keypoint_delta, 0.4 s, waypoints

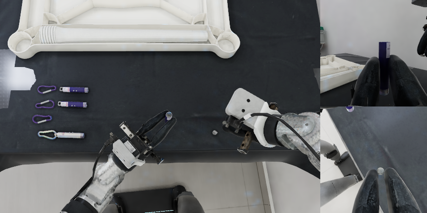R 156 581 124, -50 82 26, 47 0 88, 8. L 28 585 132, 70 -35 63, 67 -1 -74, 12. Camera 719, 3 96 26, 100 -3 0

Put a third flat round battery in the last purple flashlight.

R437466510497499485487499480 L500500500492500509507499492
